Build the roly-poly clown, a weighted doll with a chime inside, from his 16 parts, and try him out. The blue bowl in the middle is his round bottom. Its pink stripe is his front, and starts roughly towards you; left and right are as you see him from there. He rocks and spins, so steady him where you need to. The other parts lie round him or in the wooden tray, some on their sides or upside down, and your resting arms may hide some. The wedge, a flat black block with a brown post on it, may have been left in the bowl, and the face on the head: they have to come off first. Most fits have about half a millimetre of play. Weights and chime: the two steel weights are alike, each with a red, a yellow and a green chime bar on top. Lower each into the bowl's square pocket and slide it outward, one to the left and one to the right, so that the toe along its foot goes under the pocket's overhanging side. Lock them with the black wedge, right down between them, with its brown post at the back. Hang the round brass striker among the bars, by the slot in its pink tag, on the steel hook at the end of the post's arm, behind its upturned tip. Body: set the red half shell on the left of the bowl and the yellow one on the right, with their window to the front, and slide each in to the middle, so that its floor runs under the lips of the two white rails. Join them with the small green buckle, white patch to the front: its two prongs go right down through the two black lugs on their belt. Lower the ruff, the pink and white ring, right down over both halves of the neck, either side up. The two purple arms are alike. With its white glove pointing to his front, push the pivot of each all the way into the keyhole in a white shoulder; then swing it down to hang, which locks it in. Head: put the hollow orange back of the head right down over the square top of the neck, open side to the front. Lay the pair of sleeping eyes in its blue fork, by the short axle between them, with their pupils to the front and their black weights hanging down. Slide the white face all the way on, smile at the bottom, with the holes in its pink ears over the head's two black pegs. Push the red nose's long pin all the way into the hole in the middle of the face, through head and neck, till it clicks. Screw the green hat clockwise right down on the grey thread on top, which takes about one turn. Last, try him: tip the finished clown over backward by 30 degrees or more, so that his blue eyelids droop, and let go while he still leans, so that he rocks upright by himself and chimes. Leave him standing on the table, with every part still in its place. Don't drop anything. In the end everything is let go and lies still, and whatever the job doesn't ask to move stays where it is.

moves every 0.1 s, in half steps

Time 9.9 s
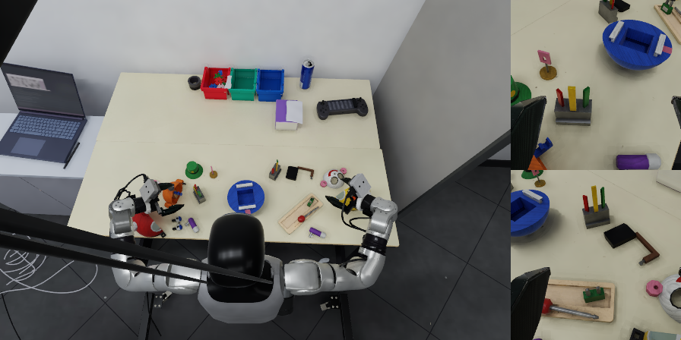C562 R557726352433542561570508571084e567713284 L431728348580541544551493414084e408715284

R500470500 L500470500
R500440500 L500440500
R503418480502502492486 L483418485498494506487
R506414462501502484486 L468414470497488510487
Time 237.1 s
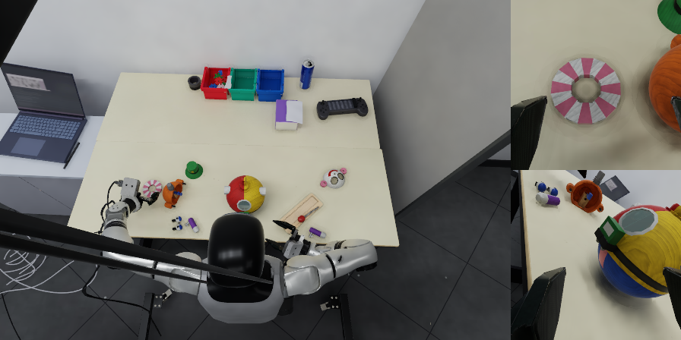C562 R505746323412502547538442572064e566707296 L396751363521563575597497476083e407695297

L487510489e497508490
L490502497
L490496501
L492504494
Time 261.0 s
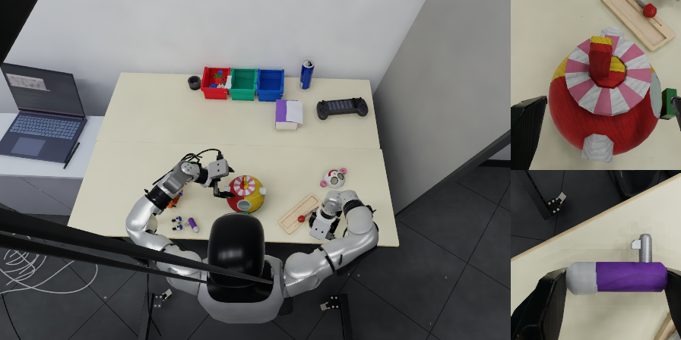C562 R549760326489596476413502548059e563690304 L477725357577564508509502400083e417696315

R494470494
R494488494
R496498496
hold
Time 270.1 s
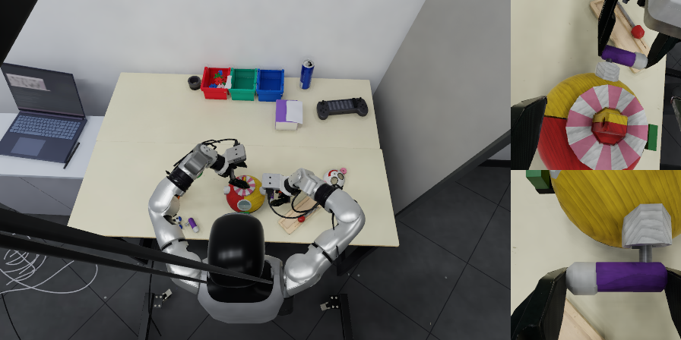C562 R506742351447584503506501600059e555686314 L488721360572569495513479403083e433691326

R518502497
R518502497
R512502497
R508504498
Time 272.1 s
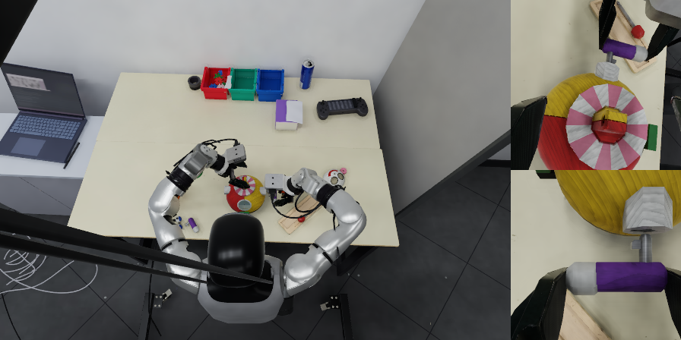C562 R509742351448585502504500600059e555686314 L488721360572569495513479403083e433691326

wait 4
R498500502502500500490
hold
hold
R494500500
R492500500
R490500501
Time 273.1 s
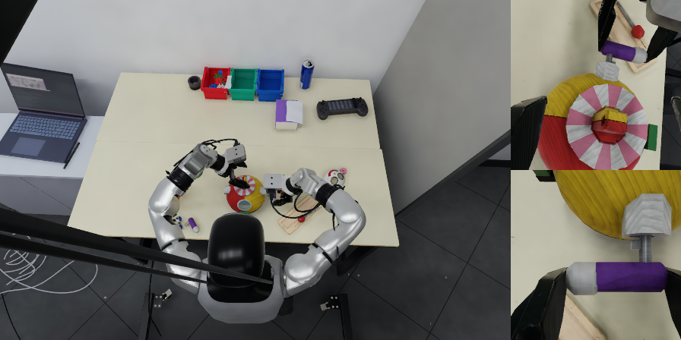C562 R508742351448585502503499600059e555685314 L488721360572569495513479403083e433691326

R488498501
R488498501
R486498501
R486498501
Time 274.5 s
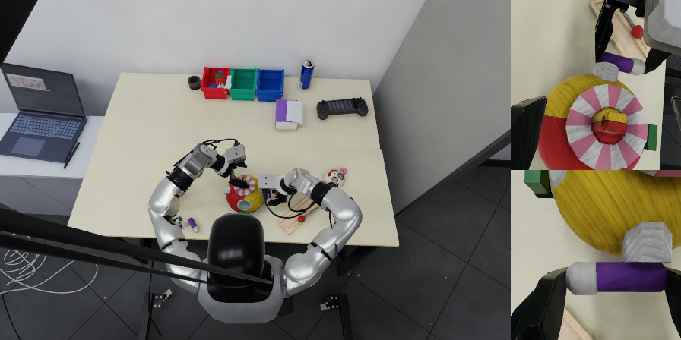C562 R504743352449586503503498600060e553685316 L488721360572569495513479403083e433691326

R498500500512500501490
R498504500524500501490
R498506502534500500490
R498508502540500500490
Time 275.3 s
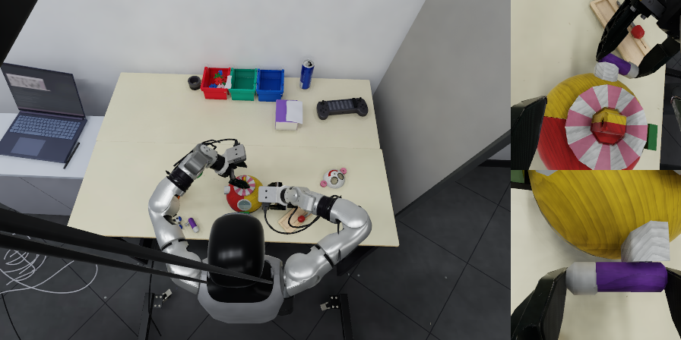C562 R504744353449578535506462592059e559687310 L488721360572569495513479403083e433691326

R498508502542498498490
R500506502542498498490
R500506502542498496490
R500506502542498496490
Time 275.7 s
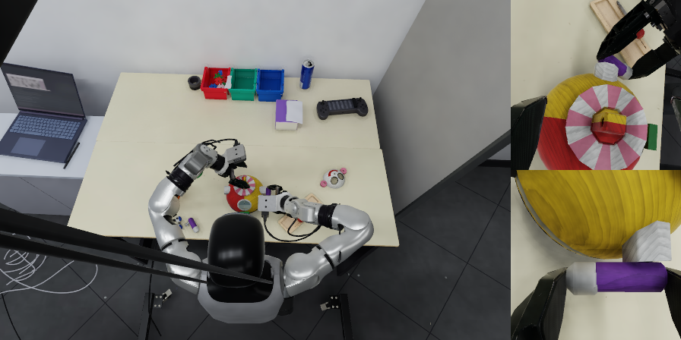C562 R504745354450568554506441580059e560689309 L488721360572569495513479403083e433691326

R500506502542498496490
R500506502542498498490
R500504502542498498490e504536496
R500504502540498496490
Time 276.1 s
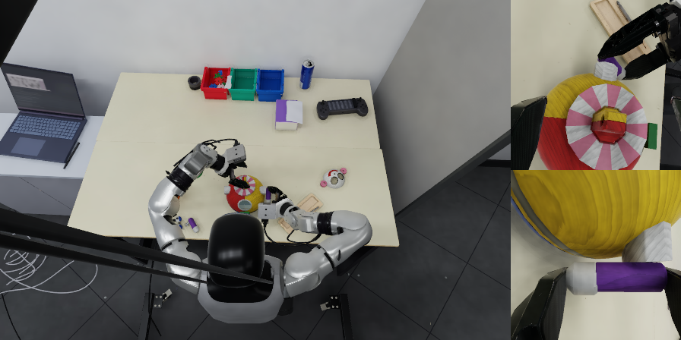C562 R504746355450553569506423563059e560694308 L488721360572569495513479403083e433691326

R498502504540498496490
R498502502540498496490
R500504500542496496490
R498502500542496496490
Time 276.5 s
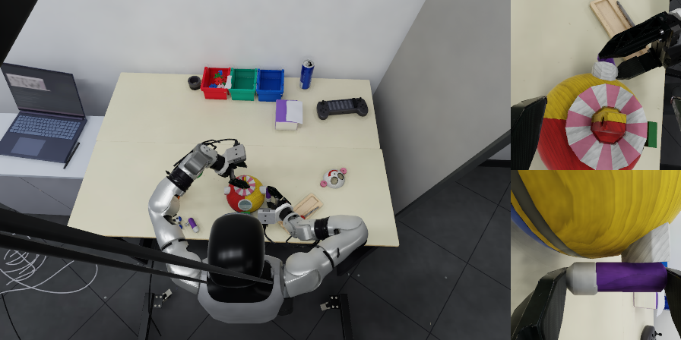C562 R504746356451536580504410543059e559701309 L488721360572569495513479403083e433691326

R498502500542498496490
R498502500540498496490
R498502500540496498490
R498502498540496498490
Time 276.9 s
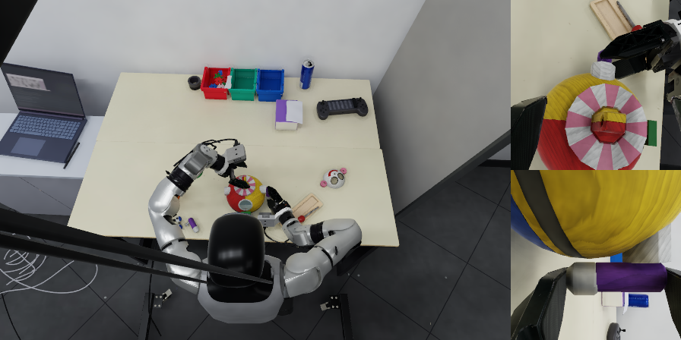C562 R504746358452516586503402520060e557707310 L488721360572569495513479403083e433691326

R498502498538496498490
R498502496536498496490
R498502494524496497490e495528490
R498502492512496497490e501516490
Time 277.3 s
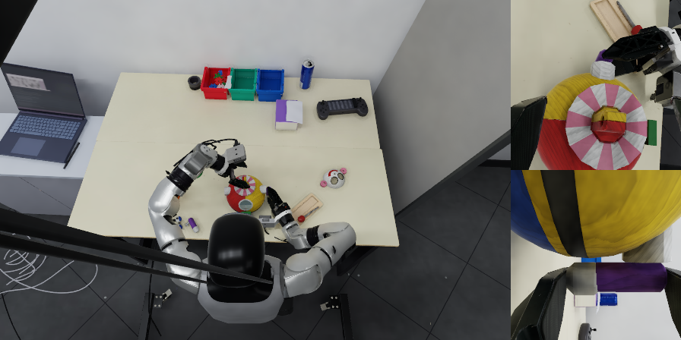C562 R504746359453500588502400501060e555713309 L488721360572569495513479403083e433691326

R495502490
R495502490
R495502490
R495502490
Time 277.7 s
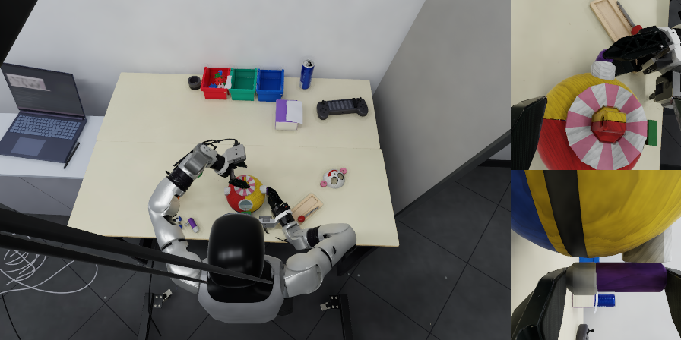C562 R504746359452499588502400500060e555714309 L488721360572569495513479403083e433691326

R496502492
R496502494
R496504494
R498504496
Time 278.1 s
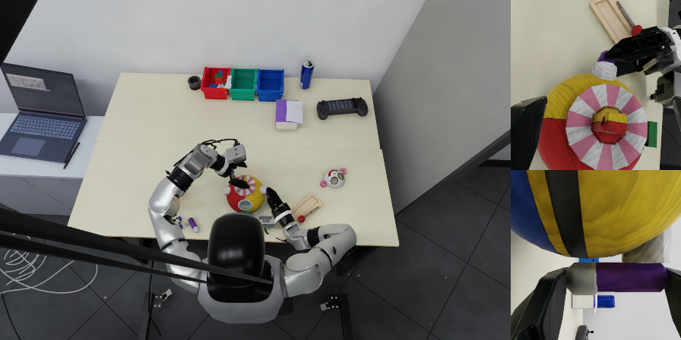C562 R504746358451499587502400500060e555714308 L488721360572569495513479403083e433691326

R498502496
R498502498
R498502498
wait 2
R500500500500500500514
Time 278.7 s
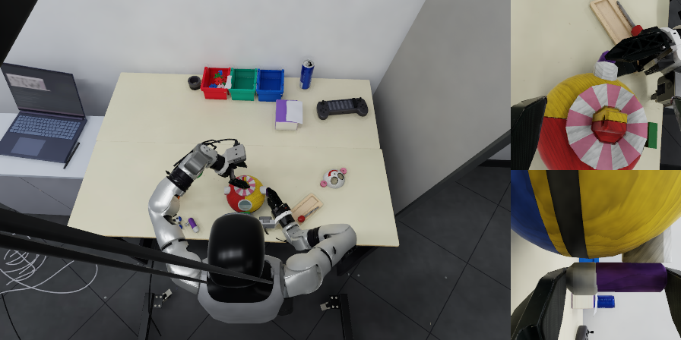C562 R504746358451499587502400500060e555714308 L488721360572569495513479403083e433691326

R500500500500500500514
R500500500500500500511
R504496504
R513496489
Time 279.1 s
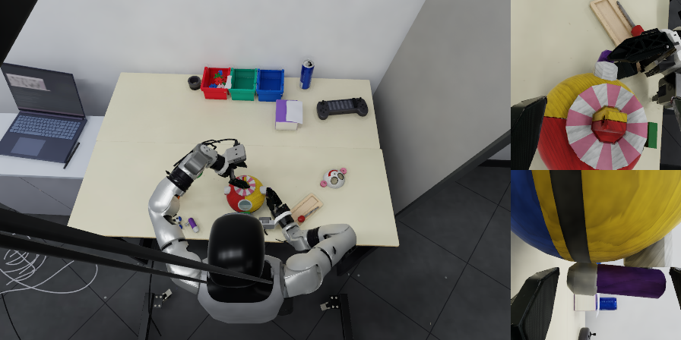C562 R504746357451500587502400501072e556714308 L488721360572569495513479403083e433691326

R519498477
R518498471
R511498481
R509496483
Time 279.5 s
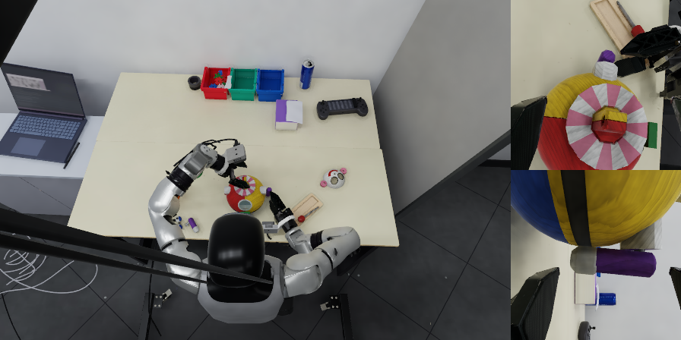C562 R506746353451500587502400501072e558713306 L488721360572569495513479403083e433691326

R509498483
R511500483
R511500485
R511498485
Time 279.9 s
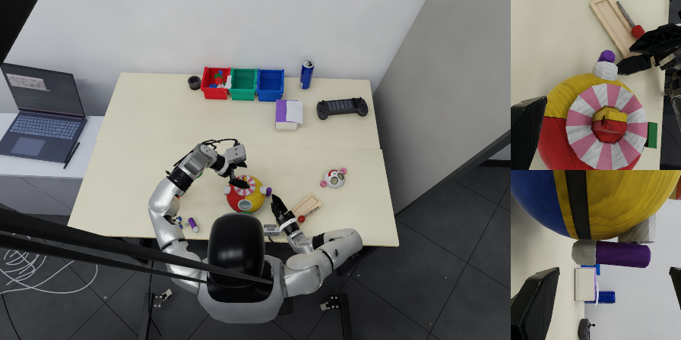C562 R508746351451499587502400501072e559713305 L488721360572569495513479403083e433691326

R509498483
R507500486
R506500492
R504500496
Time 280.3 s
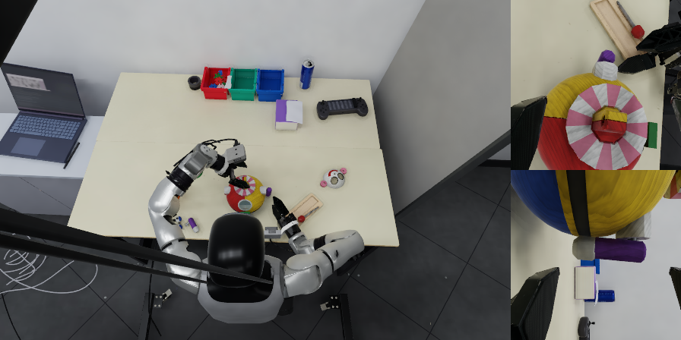C562 R509746349451499587502400500072e560712304 L488721360572569495513479403083e433691326

R504500498
hold
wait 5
L473512491504492500494
L447522485506484502494
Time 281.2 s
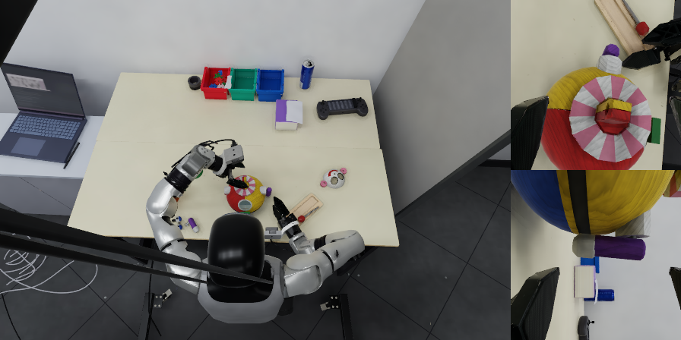C562 R509746349451499587502400500072e560712303 L484723361571570499517481403079e430691324

L453518481504488500500
L461518476506490500500
L453526475506488502500
L442532471506486504500
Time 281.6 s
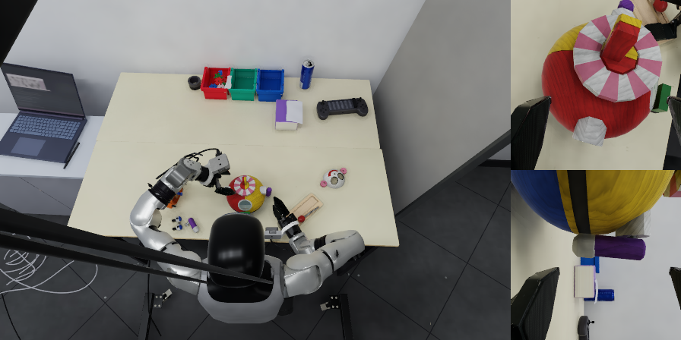C562 R509746349451499587502400500072e560712303 L474728357569572508528484405077e420694317

L448530469506488506500
L446532469506488506500
L448534469506488506500
L448534467506488506500
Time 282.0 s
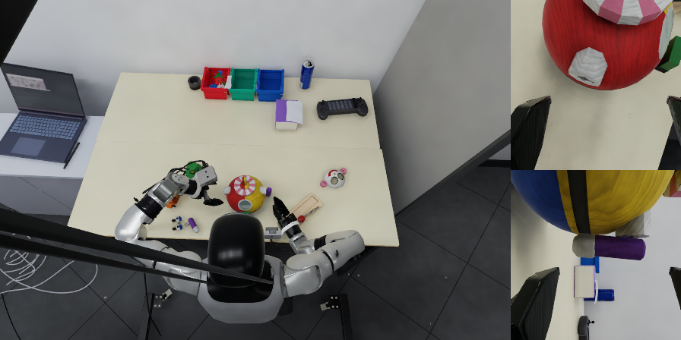C562 R509746349451499587502400500072e560712303 L462735351564576516537488408077e412695307

L448534465506490508500
L450532467504490508500
L450534467502492508500
L448536465503492510500
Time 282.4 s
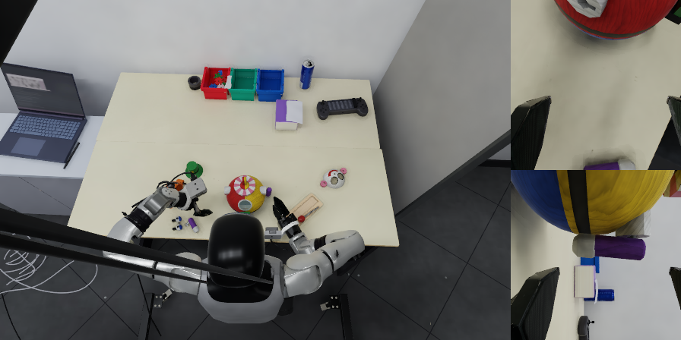C562 R509746349451499587502400500072e560712303 L452742345557579522544493410077e407692297

L446538463503492510500
L446540461501492512500
L448540461499494512500
L454536464499494512500
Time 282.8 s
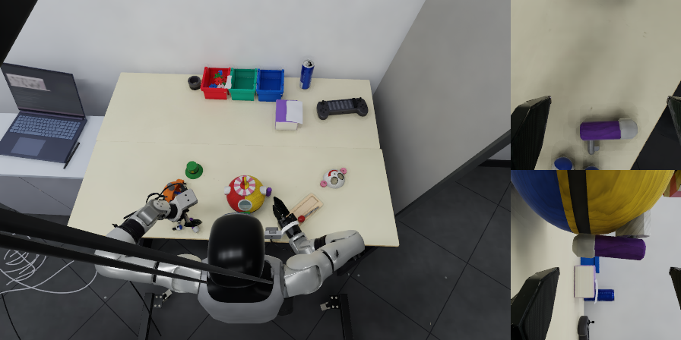C562 R509746349451499587502400500072e560712303 L442748339550583525549497413077e406687290

L462530470496496508500
L469526474496496506500
L471524478496496506500
L471522480496496508500
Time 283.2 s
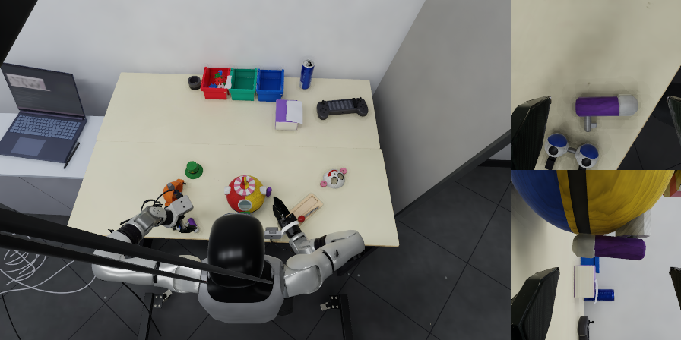C562 R509746349451499587502400500072e560712303 L438751335547584525550498413077e406685288

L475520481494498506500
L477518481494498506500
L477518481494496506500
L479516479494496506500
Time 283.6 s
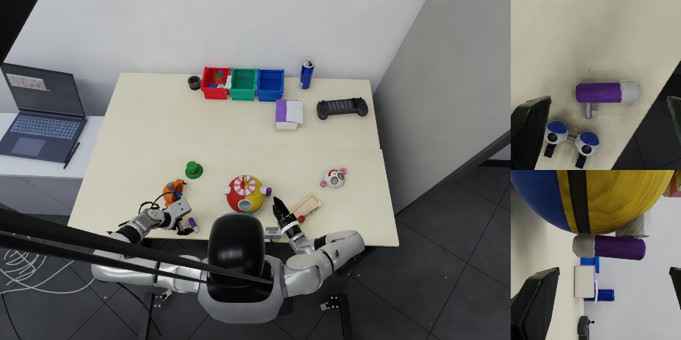C562 R509746349451499587502400500072e560712303 L435752334545586525550499414077e406684287

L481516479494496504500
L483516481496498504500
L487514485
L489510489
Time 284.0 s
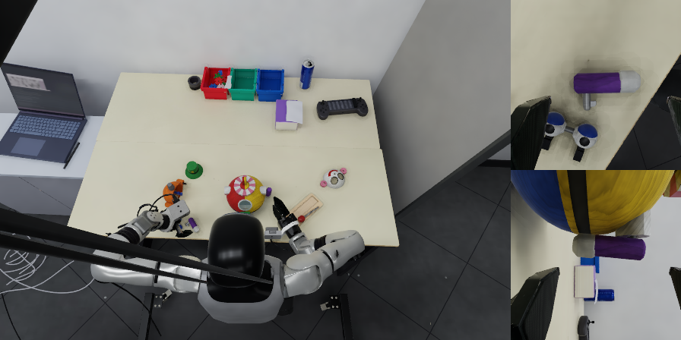C562 R509746349451499587502400500072e560712303 L434753333544586525551499414077e406684287

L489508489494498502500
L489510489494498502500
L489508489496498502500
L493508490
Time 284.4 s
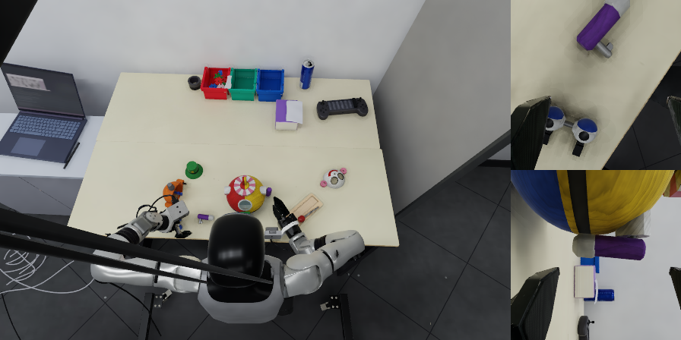C562 R509746349451499587502400500072e560712303 L433754332543587525551499414077e406683286

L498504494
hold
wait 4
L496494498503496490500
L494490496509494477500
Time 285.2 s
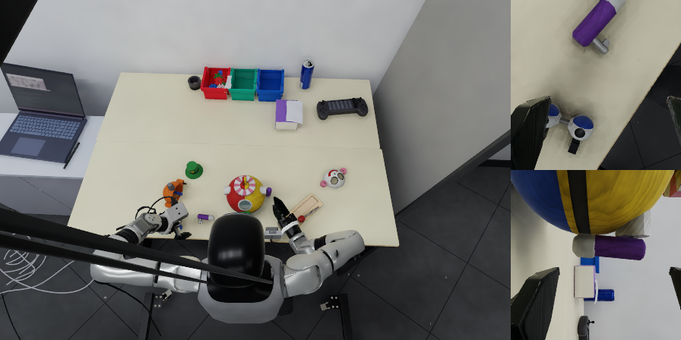C562 R509746349451499587502400500072e560712303 L433755331545586525552498414077e407683286

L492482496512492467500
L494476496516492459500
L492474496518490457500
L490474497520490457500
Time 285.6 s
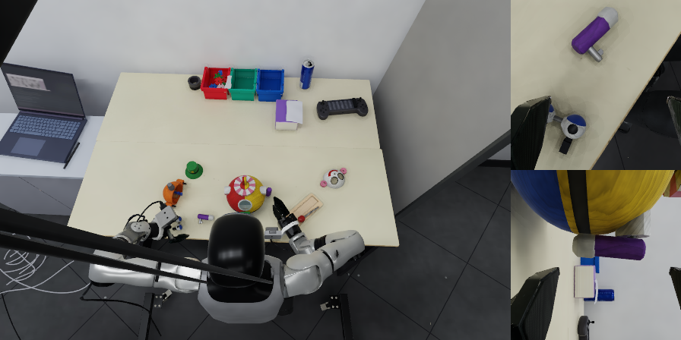C562 R509746349451499587502400500072e560712303 L431752329562571534554492417077e406683285

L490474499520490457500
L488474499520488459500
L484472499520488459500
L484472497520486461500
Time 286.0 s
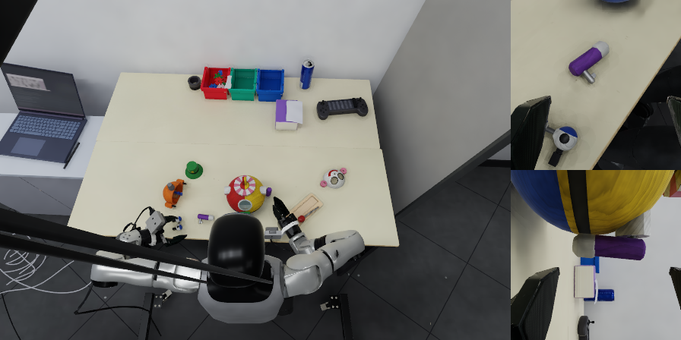C562 R509746349451499587502400500072e560712303 L431748328576548544556486418077e405689285

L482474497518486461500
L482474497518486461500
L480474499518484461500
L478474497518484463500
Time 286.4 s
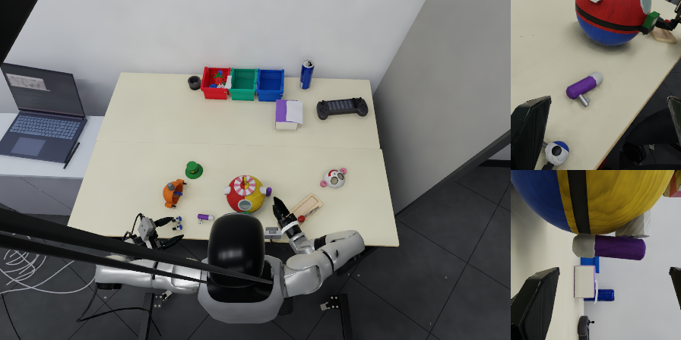C562 R509746349451499587502400500072e560712303 L429744326582523553557479421077e404697283

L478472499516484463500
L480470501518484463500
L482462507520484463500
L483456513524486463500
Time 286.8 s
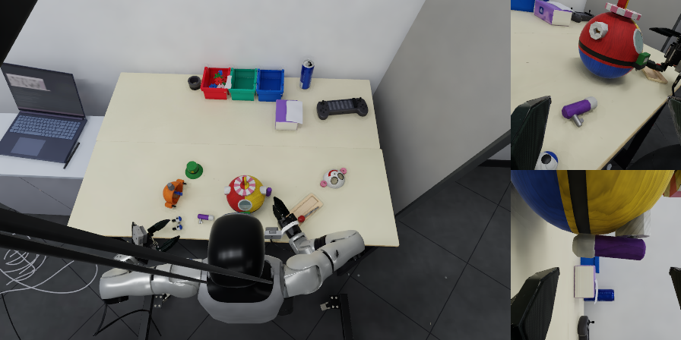C562 R509746349451499587502400500072e560712303 L427740324579498561558471424077e405705276

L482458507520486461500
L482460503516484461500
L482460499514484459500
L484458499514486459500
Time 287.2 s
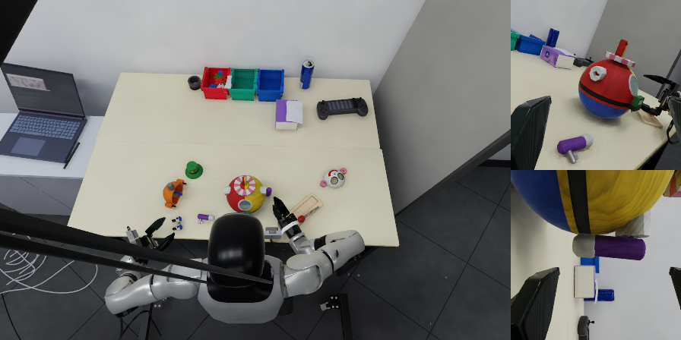C562 R509746349451499587502400500072e560712303 L425734325570474567558465426077e407711269

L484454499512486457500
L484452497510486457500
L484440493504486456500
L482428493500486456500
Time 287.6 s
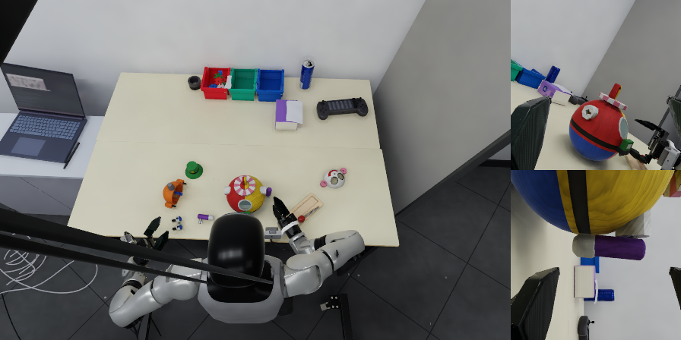C562 R509746349451499587502400500072e560712303 L422726323554457572554452431077e410712261

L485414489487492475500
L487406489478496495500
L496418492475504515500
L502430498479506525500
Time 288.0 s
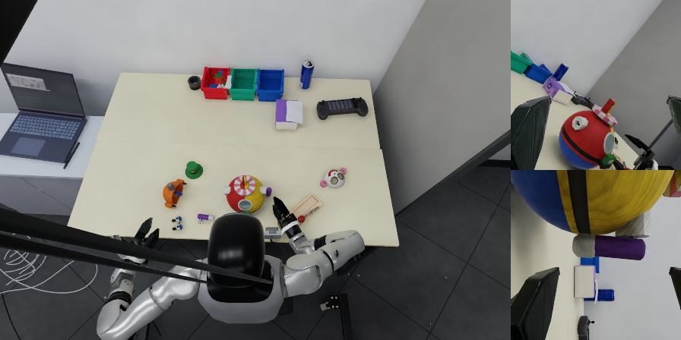C562 R509746349451499587502400500072e560712303 L420715320552470580555441442077e412698252

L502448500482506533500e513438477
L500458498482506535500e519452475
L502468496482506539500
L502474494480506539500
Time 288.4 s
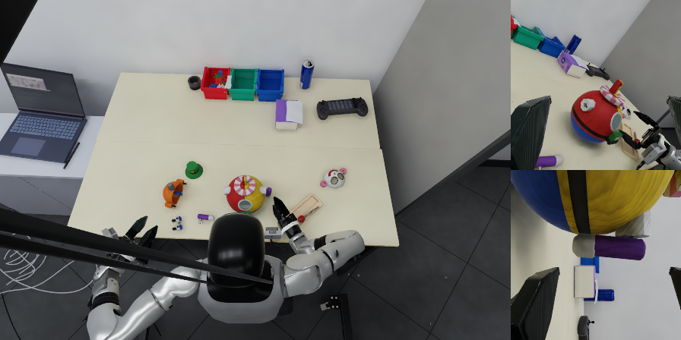C562 R509746349451499587502400500072e560712303 L420709319559492580565446447077e414688249

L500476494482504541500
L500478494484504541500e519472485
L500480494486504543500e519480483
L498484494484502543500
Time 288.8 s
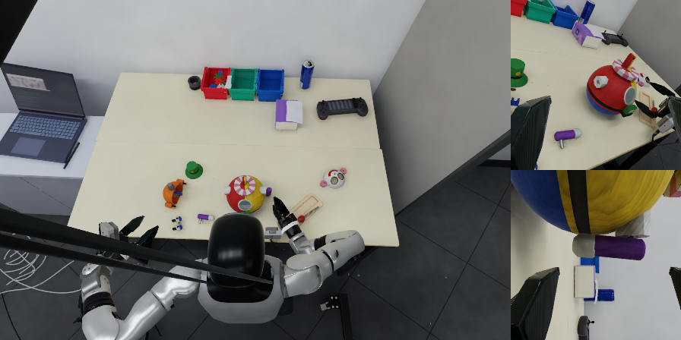C562 R509746349451499587502400500072e560712303 L420706318561516578575458449077e417682247

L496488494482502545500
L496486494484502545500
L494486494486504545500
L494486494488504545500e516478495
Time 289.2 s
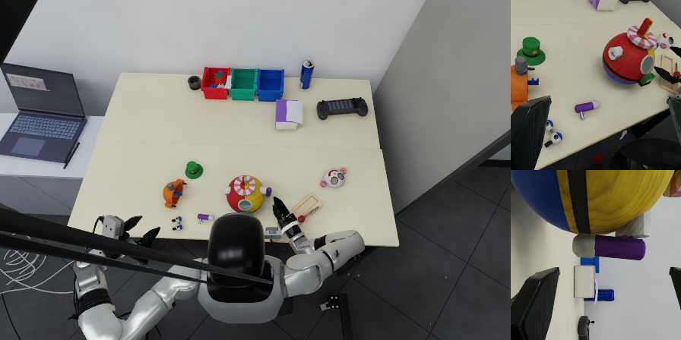C562 R509746349451499587502400500072e560712303 L420705317557539573582474450077e420675247

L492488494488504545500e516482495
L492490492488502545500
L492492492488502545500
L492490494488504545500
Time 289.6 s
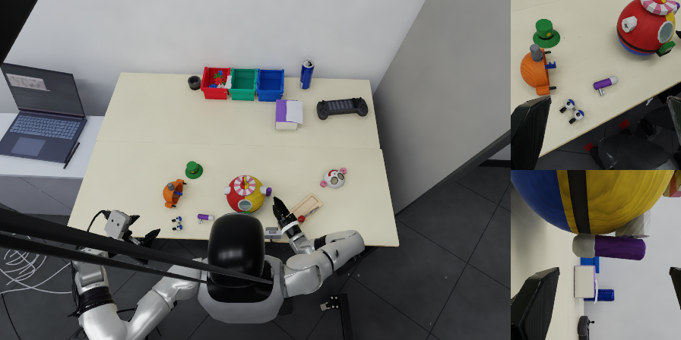C562 R509746349451499587502400500072e560712303 L420703316547557567584492447077e422671247

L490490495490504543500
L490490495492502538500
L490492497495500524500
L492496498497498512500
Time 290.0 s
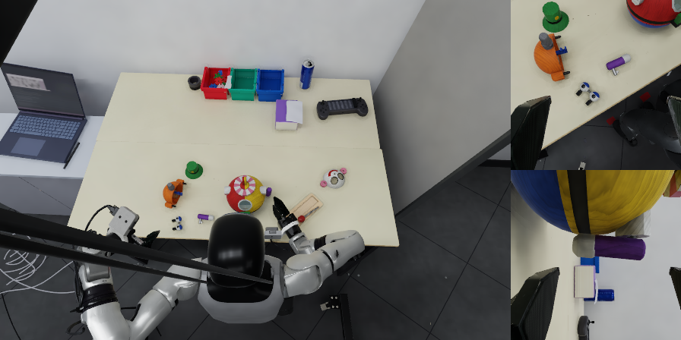C562 R509746349451499587502400500072e560712303 L420703316538568562583505444077e425668247

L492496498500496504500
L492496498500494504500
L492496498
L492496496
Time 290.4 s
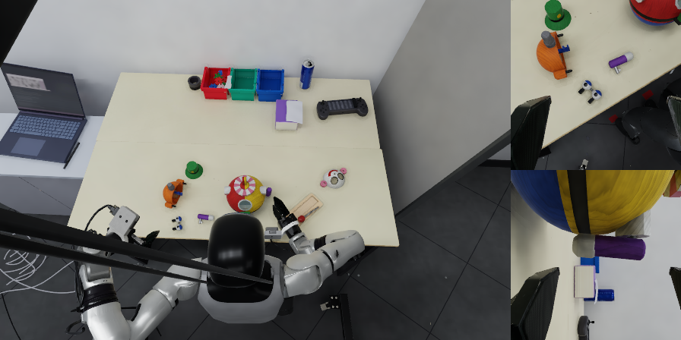C562 R509746349451499587502400500072e560712303 L419702316537569563583506445077e425668247

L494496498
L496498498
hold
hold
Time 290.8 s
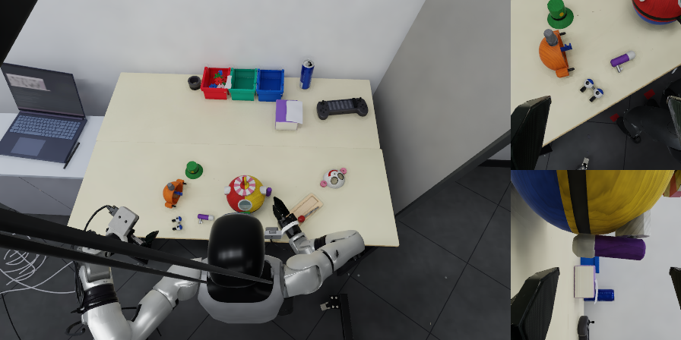C562 R509746349451499587502400500072e560711303 L419702316535569563584507446077e426668247

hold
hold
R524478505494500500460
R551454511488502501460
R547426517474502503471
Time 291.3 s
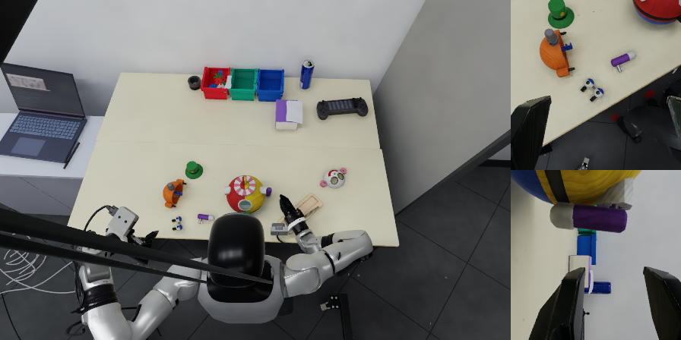C562 R516739351453503588500400503035e564704301 L419702316535569563584507446077e426668247

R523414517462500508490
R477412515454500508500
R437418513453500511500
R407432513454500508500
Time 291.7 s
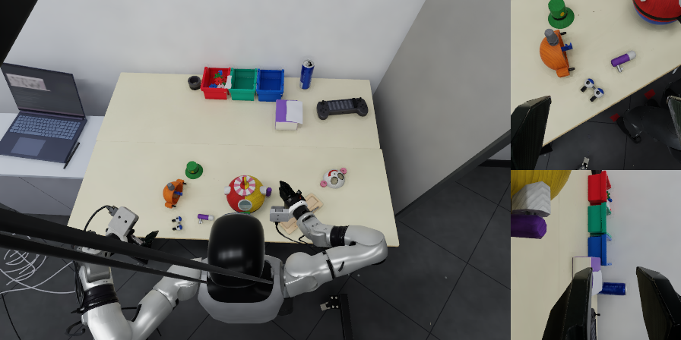C562 R512723355453521586503403525029e565688298 L419702316535569563584507446077e426668247

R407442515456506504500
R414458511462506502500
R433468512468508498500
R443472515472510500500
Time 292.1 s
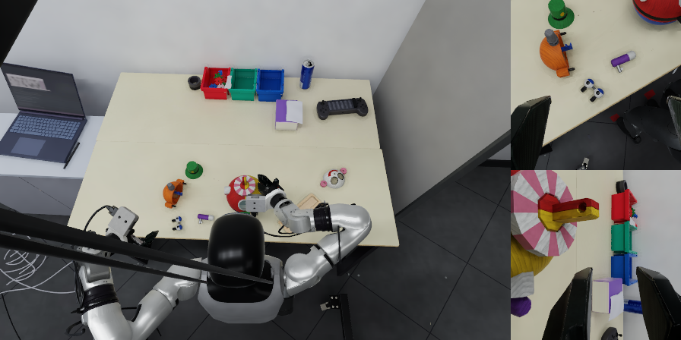C562 R495716356452539579503411546029e556684312 L419702316535569563584507446077e426668247

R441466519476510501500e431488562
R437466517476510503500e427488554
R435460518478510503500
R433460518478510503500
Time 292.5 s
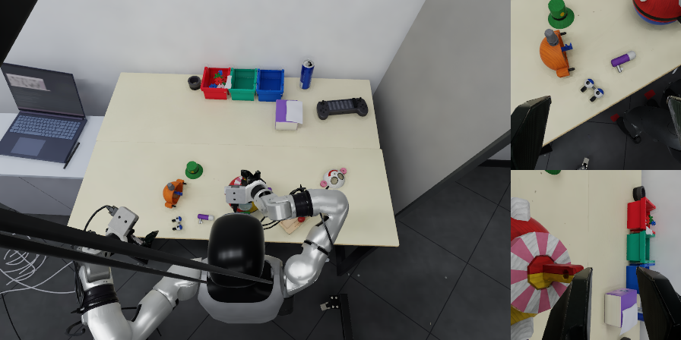C562 R482711358455550574503418558029e542681321 L419702316535569563584507446077e426668247

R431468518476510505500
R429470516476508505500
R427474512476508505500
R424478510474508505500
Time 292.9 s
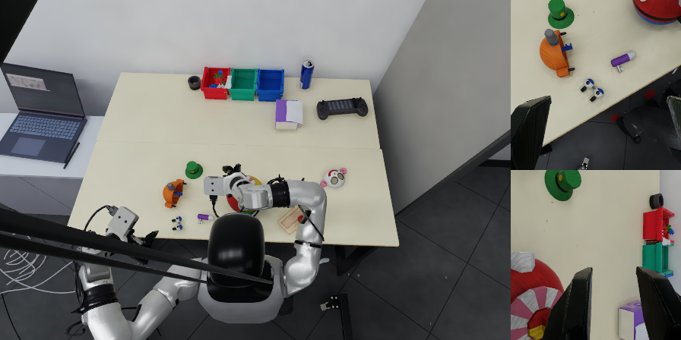C562 R468708359456560566504428569029e527677324 L419702316535569563584507446077e426668247

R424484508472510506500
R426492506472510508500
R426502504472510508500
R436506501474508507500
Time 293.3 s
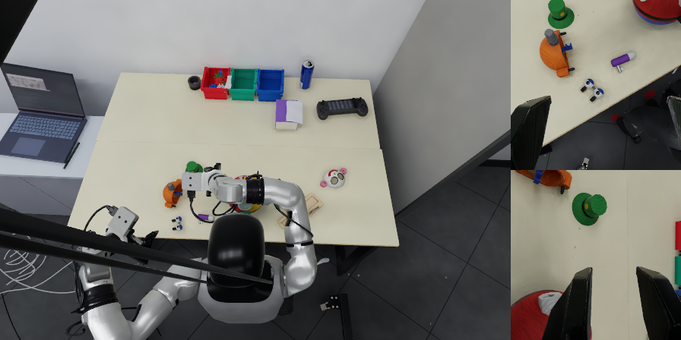C562 R454710357457572555507442581029e513675323 L419702316535569563584507446077e426668247

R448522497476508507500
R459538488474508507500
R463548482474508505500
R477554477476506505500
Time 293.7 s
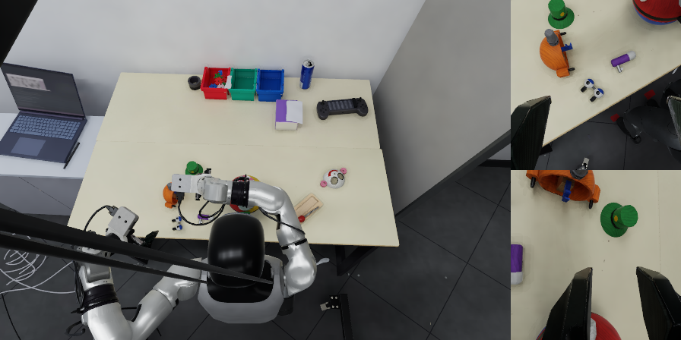C562 R447719354458578546510454588029e505679322 L419702316535569563584507446077e426668247

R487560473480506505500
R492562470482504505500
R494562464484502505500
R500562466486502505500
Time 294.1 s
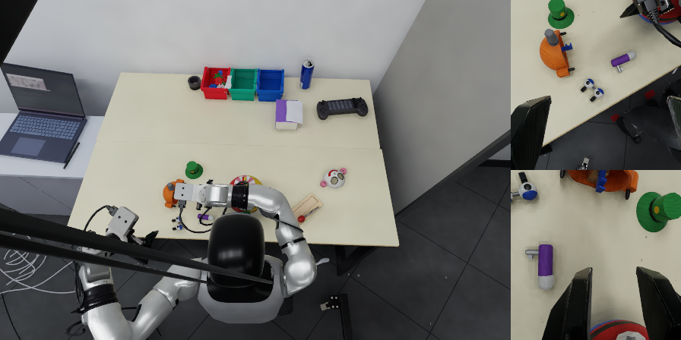C562 R447732349459583538514464592029e505688324 L419702316535569563584507446077e426668247

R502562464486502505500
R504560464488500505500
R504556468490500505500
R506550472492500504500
